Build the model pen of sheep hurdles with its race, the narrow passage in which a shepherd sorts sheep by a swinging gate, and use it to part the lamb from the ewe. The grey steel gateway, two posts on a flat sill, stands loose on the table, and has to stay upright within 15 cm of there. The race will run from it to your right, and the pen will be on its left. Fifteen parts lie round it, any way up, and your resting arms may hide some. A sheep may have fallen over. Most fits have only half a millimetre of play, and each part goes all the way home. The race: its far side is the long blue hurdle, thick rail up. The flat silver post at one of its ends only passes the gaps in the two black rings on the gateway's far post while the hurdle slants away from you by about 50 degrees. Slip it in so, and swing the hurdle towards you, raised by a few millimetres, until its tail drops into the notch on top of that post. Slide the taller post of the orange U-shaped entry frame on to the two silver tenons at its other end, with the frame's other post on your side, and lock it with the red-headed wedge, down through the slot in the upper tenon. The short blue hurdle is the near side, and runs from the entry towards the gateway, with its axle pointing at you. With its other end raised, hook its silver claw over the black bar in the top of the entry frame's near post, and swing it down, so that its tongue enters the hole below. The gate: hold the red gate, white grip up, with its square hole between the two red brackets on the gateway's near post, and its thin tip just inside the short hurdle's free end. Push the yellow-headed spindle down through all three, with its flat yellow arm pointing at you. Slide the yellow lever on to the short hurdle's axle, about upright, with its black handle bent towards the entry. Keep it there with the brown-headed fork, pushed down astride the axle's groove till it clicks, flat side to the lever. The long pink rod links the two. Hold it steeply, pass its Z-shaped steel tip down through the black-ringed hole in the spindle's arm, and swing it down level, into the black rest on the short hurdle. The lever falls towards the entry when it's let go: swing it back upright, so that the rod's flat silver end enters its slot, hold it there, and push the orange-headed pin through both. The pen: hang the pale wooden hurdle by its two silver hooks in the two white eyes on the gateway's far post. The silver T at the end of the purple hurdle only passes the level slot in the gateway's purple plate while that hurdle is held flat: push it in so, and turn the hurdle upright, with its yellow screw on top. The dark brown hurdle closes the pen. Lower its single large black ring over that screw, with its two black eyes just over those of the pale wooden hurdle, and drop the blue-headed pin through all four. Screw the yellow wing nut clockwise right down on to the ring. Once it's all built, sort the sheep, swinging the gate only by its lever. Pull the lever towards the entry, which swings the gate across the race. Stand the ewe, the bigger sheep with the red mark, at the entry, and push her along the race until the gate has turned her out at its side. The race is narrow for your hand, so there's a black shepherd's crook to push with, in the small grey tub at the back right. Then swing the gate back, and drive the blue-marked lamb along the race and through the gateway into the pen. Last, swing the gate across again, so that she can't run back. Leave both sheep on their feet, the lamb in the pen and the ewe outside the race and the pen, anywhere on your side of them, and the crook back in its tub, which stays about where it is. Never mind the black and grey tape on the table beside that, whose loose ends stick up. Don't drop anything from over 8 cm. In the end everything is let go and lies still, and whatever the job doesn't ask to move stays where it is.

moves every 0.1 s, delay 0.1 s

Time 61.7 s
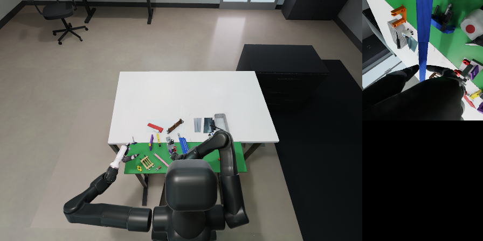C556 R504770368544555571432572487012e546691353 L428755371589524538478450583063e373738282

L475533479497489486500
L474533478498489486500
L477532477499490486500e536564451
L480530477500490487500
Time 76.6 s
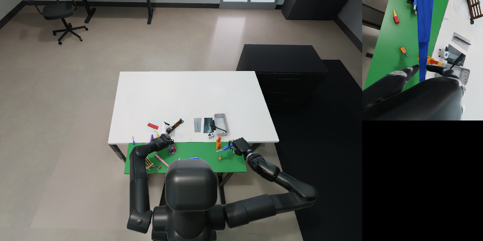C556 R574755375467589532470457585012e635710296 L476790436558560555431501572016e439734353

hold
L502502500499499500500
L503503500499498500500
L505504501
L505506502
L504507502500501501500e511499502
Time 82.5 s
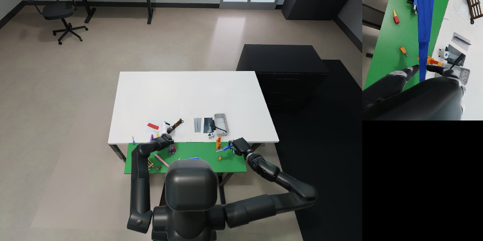C556 R574755375467589532470457585012e635710296 L477789436557560556429501571016e443730354

L503509501
L503507500
L502504499e505499501
L501502499
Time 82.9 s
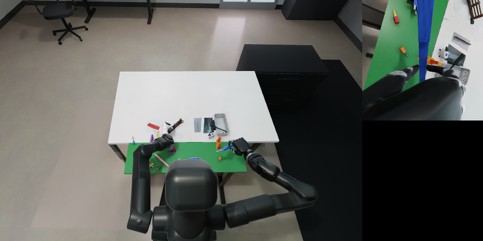C556 R574755375467589532470457585012e635710296 L478791437556560557429501570016e445732354

hold
L502498501
hold
hold
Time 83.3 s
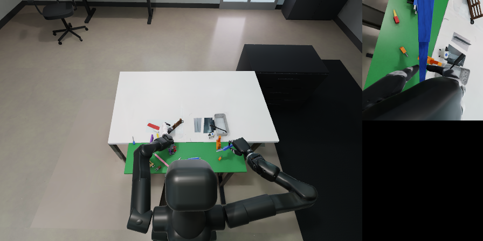C556 R574755375467589532470457585012e635710296 L478792436556561556429501570016e446732355

hold
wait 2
L501502501
L502505503501501501500
L503505502
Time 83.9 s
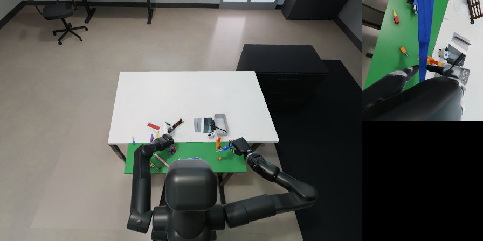C556 R574755375467589532470457585012e635710296 L479792437556561556429501570016e446731355

L502508501
L502509501
L501509501
L502509501
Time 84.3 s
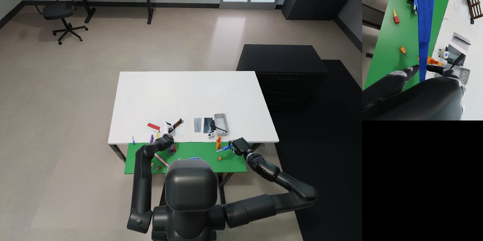C556 R574755375467589532470457585012e635710296 L479793438556560556429500571016e448733354

L503509501
L503508501
L503508501
L502509502
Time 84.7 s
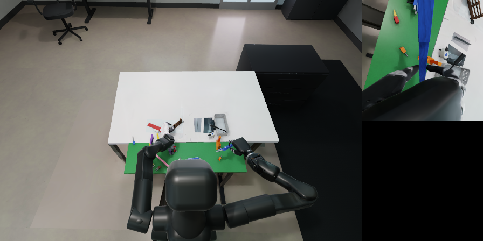C556 R574755375467589532470457585012e635710296 L481796439557560557429500571016e450736354

L502508501
L502507499499500500481
L501504498499500500481
L499503499
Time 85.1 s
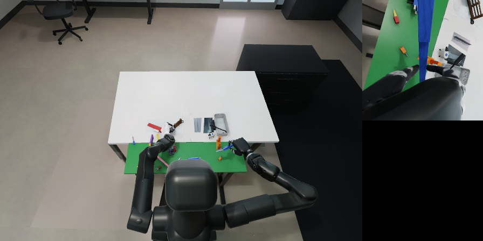C556 R574755375467589532470457585012e635710296 L481797440557560557430500571006e452738354

L499502499
L499502499
L499502499
L498502499
L499502499
L499502500
hold
L499502499
L500502499
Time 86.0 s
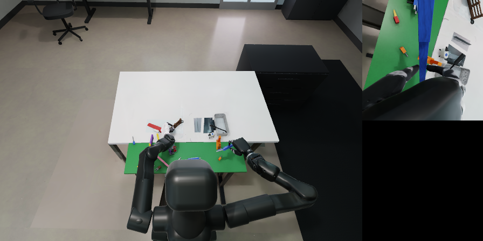C556 R574755375467589532470457585012e635710296 L481797440557560557429500571005e452738354

hold
L500501500500500500522
L500501499500500500522
L500501499500500500511
L501496502
L501496502
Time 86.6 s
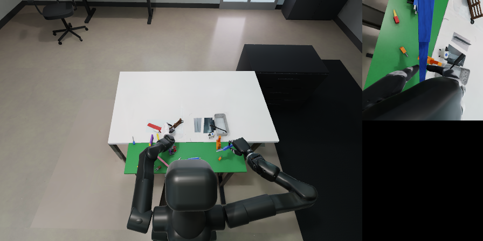C556 R574755375467589532470457585012e635710296 L481799439556561556429500571015e452739354

L501496502
L496488498501499499500
L492479494
L488472494
L485468496
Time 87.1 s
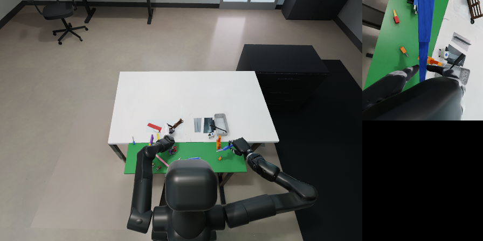C556 R574755375467589532470457585012e635710296 L480796436556561555430501571015e449735354

L490478499
L495488502
L498495502
L501498500
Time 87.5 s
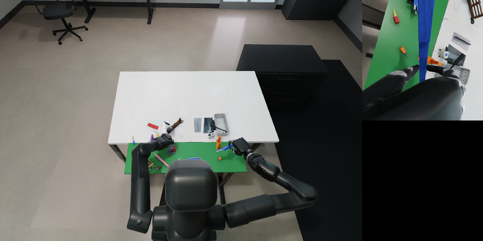C556 R574755375467589532470457585012e635710296 L477789436556561557429499570015e444729355

hold
hold
hold
hold
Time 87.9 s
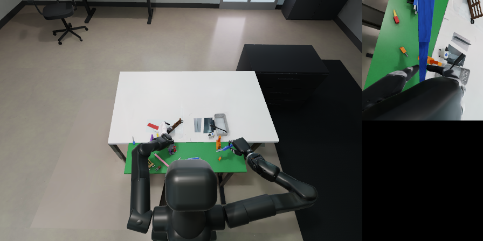C556 R574755375467589532470457585012e635710296 L477789436556560557429500570015e444729355

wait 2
L494500495500500500505
L488500490501500500505
L484499489
L483499491
L486499492
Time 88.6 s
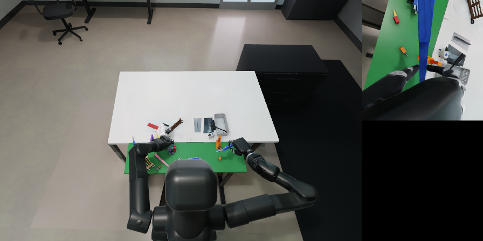C556 R574755375467589532470457585012e635710296 L475789433557559557429501570017e440728354

L489499494
L495501498
L499504501e507498501
L502506502e510500502
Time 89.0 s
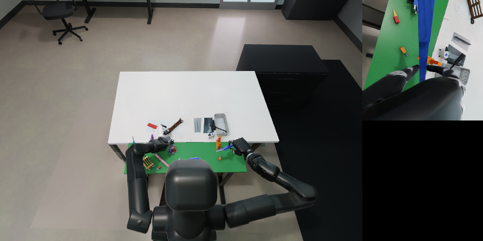C556 R574755375467589532470457585012e635710296 L471790430556559557428501570017e436727354

L505507502499501502500
L506505502
L504503501
L501503500
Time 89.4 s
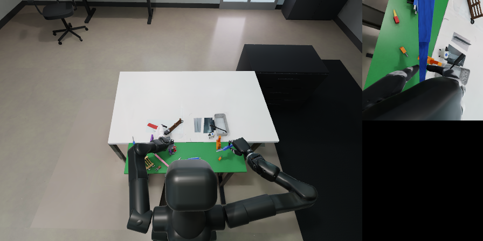C556 R574755375467589532470457585012e635710296 L472791431556559558428500570017e439727354

L500502500
hold
L500502499
L500502499
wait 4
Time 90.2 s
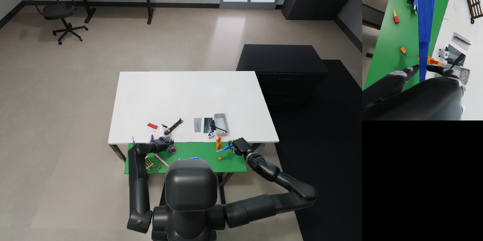C556 R574755375467589532470457585012e635710296 L472791431556560557429500570017e439727354

L501503501
L503505502
L503506502
L503507501
L502508501
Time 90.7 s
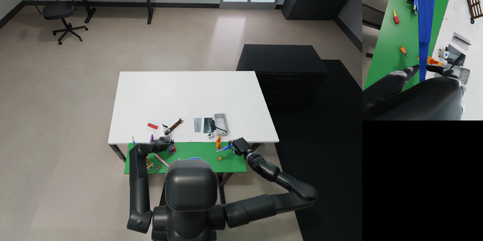C556 R574755375467589532470457585012e635710296 L473793432556560557429500570017e441729354

L502508501
L502508501
L503508502
L502507502
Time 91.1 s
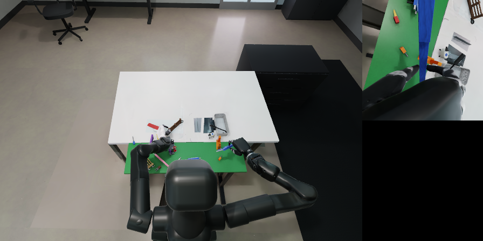C556 R574755375467589532470457585012e635710296 L474795433556560557429500570017e442731354

L503507501
L503508502e509504500
L503507502e509503500
L503503501500501500479
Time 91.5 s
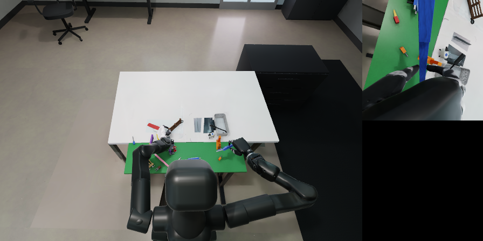C556 R574755375467589532470457585012e635710296 L474798433556561557428500570017e444733354

L502500500501501499479
L499499500501500500494
L499500500500500500494
L500499501500500500494
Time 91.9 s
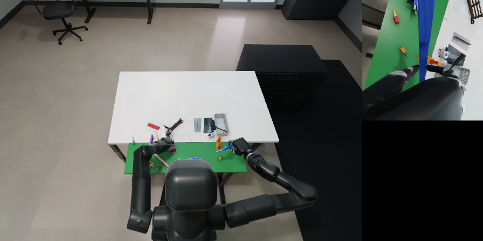C556 R574755375467589532470457585012e635710296 L475799433556560556429500571011e445733354

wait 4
L497496500500499500494
L495492499500498500494
L491493498500496500494
L487493498501494500494
L487496497501494500494
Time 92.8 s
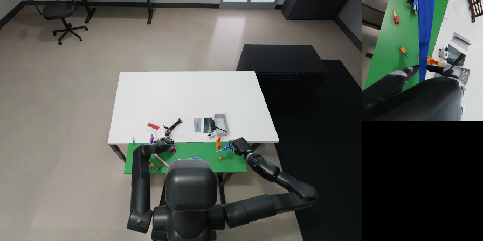C556 R574755375467589532470457585012e635710296 L473798432554561558427500568011e444732354

L489498497500495499494
L491499498500496499494
L494498499
L494499499500498500494
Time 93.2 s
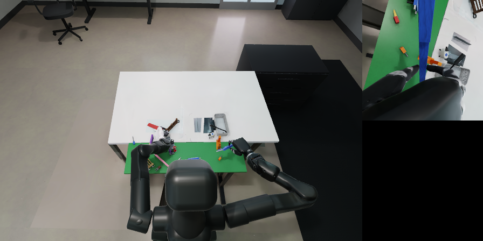C556 R574755375467589532470457585012e635710296 L469797431551561561423500564011e442731354

L494499498500497499494e502494501
L492499498501496499494e503494501
L493497499501497501494
L497497500
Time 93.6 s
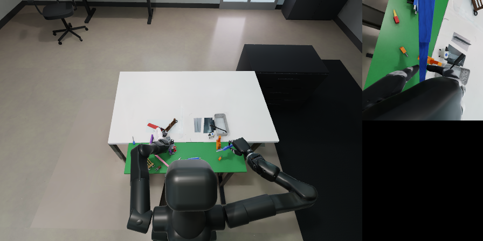C556 R574755375467589532470457585012e635710296 L467798430549560563421501561011e442730354

L500498500
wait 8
L500502500
L500504500
L500505499
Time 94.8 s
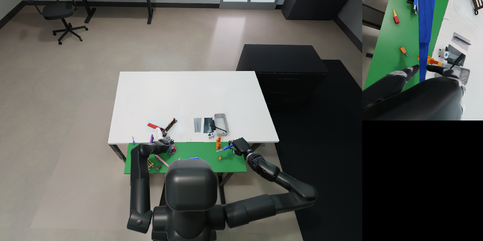C556 R574755375467589532470457585012e635710296 L466797430548560564420500560011e442730354

L500506498
L499505499
L499503499
hold
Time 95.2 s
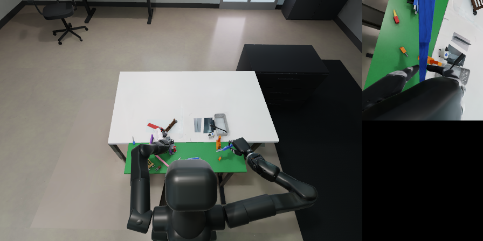C556 R574755375467589532470457585012e635710296 L466798430548561564420501560011e443730354

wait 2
L500501500501500500519
L500501500501500500519
L500501500500500501511
hold
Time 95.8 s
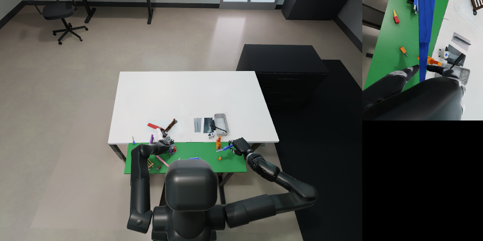C556 R574755375467589532470457585012e635710296 L466798430548560564420500560018e443731354

hold
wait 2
L499492499
L499484498
L499478498
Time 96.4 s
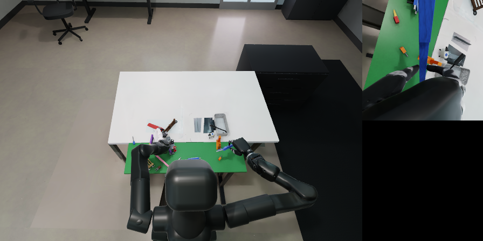C556 R574755375467589532470457585012e635710296 L466798430547560564420500560019e443730354

L497474500
L497482501
L498490502
L499497501
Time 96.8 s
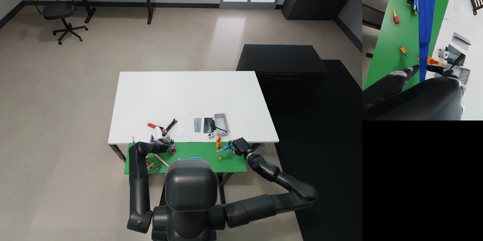C556 R574755375467589532470457585012e635710296 L466791429547560564420499560019e441724355

hold
hold
R498496502 L497492494495501494500
R497493504501501500494 L494484490491503489500
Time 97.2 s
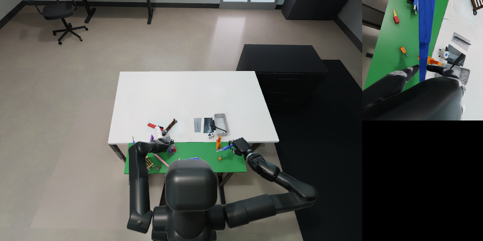C556 R574754375467589532470458585012e635710296 L466791428548561563420501560019e439722354

R494490505502500501494 L487474490491503486500
R492489505 L482469491492501485500
R492489505 L479470488490501481500
R492488506502499500494 L479471484489501478500
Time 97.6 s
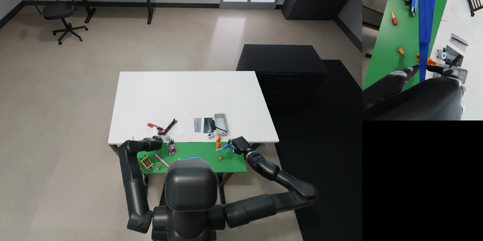C556 R572752376466588532470457585012e634709298 L464785423563558551426526562019e427713351

R485483511503498500494 L474472483489500477500
R478480516504497500494 L474473483490499476500
R463477527506495499494 L473477482491497475500
R452475536508493497494e455434560 L474480480492496475500
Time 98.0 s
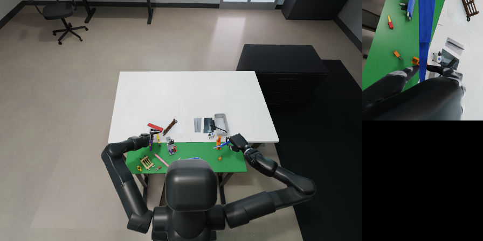C556 R567749380464588532468457584012e631704304 L458775415581541541442558557019e411707342

R441476541508490494494e445438567 L473483478493495475500
R433477547509488490494 L473487477493494475500
R427484551509484485494 L473488476495493475500
R426493545508482485494 L473489476496491475500
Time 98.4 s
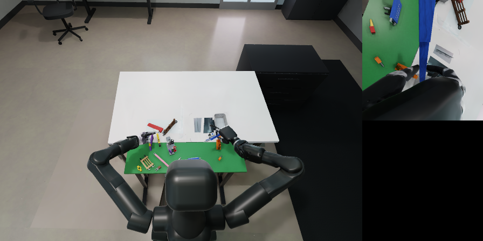C556 R551746393467588533458455579012e617692323 L451768406589514543464580548019e397707331

R436511536504483485494 L472491474498489475500
R444524534502485484494e436497546 L472493474499487475500
R447529532502486483494e433503541 L472496471500485477500
R445530531504485481494 L472498470501484478500
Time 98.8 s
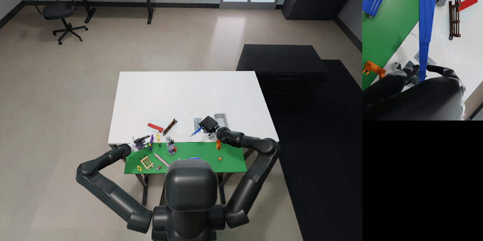C556 R529750408478592533435461565012e594689343 L443762397582483554489589544019e385711318

R446532530504486481494 L473499468503483480500
R448537529504486481494 L473502467504481481500
R452544527504487481494 L476505468504482485500
R454548525504489481494 L478508469504483489500e484536462
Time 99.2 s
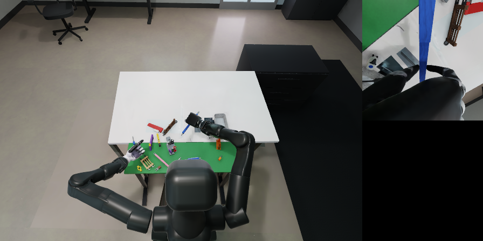C556 R511760421495592538416475549012e569694354 L434759386559458569502586551019e378717306

R458550521504490483494 L486508478502488494500e487542463
R460550517504491485494 L488514483499492496500
R468549512503493488494 L488517485497493497500
R474546509503494490494 L490515488498494498500
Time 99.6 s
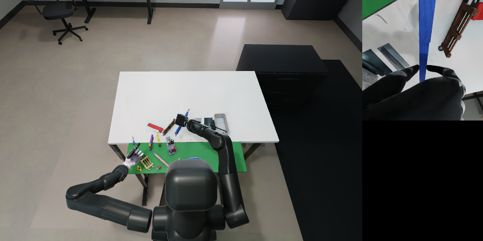C556 R497775431510589545408492537012e547710357 L431757381546449573502583556019e374728296

R480543504502496493494 L493512490499495498500
R485541502501497495494 L495513490499495498500e501533478
R491535499500498497494 L494511489500494498500e504539474
R496529497 L492511488501493497500
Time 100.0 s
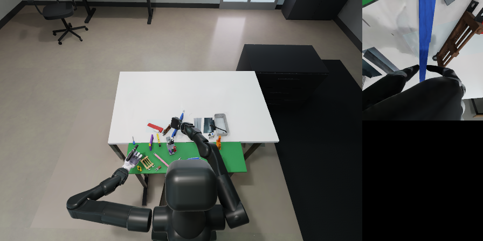C556 R491788434516586549405499532012e534728355 L428758378541447574499581558019e374739287

R497520495 L490514483502489496500
R499511497e494516494 L488514480503487496500e523566457
R500504499 L483518473505482495500
L480523469506479497500
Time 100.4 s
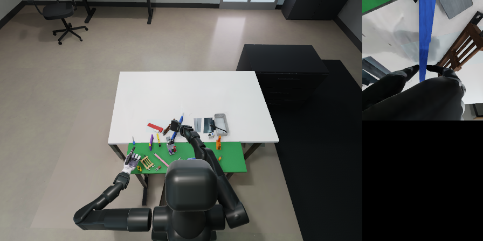C556 R490795433517586549405500532012e530737352 L424758373530440574490576565019e380758275

R499501499 L483526471506481499500
R499502499 L486526475505484500500
L487525480504487501500
L487523483504489501500
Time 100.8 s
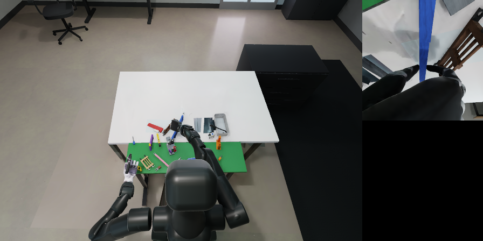C556 R491794434517586549405500532012e530738352 L419764364516433573474568568019e394777260

L491515489502493501500e525518481
L496509495500496499500e515510490
L498503498
hold
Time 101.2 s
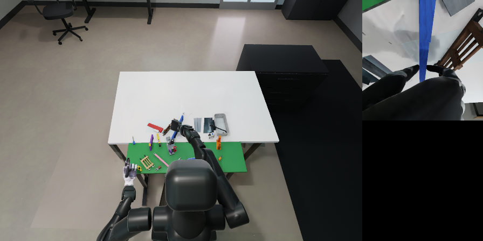C556 R491794434517586549405500532012e530738352 L416768360511431572468566568019e401783254

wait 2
R499498497500499502494
R498496495501498503494
R500494496
R501494500
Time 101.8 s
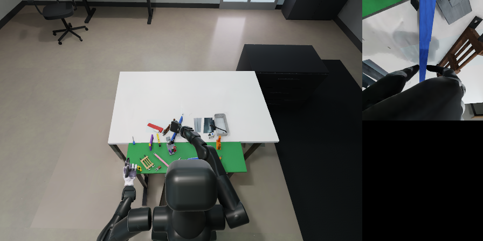C556 R490796432514586549405498530012e533733354 L415768360510431571467566568019e401783254

R501495502
R500496502
R499496502
R499496502
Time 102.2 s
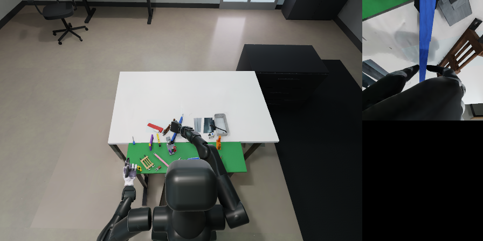C556 R490795431514586549405498530012e534731355 L415768360510431571467565568019e401783254

R499498501
hold
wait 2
R502499500499500500494
R503498499498500501494
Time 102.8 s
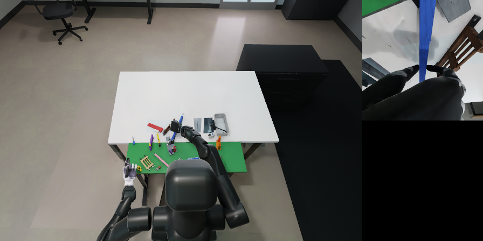C556 R490795432514586549405498530012e534731355 L415768360510431571467565568019e401783254

R502498500
R502498501
hold
hold
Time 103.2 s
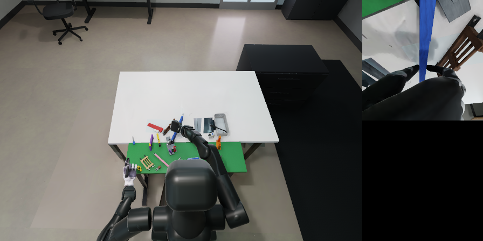C556 R490794432513587548405497530012e535731355 L415768360510431571467565568019e401783254

hold
R501500500
R501501500500501499494
R500501499
R499501498
R499500498
